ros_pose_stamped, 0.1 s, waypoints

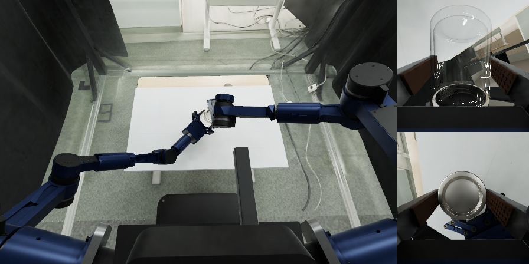R 548 -54 126, 37 7 -93, -91 -20 -37, 71. L 572 -46 79, 77 -54 -34, 64 65 42, 74. Camera 14 19 1007, 45 -1 -89, -2 -100 0
right_pose: {position: {x: 0.5484, y: -0.0539, z: 0.1263}, orientation: {x: -0.764, y: 0.616, z: -0.124, w: 0.144}}
right_gripper: {position: 0.0714}
left_pose: {position: {x: 0.5716, y: -0.0458, z: 0.0793}, orientation: {x: 0.419, y: 0.703, z: -0.042, w: 0.573}}
left_gripper: {position: 0.0745}

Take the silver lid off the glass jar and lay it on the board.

right_pose: {position: {x: 0.5481, y: -0.0538, z: 0.1262}, orientation: {x: -0.817, y: 0.537, z: -0.150, w: 0.150}}
right_gripper: {position: 0.0595}
left_pose: {position: {x: 0.5708, y: -0.0467, z: 0.0795}, orientation: {x: 0.418, y: 0.704, z: -0.048, w: 0.573}}
left_gripper: {position: 0.0590}
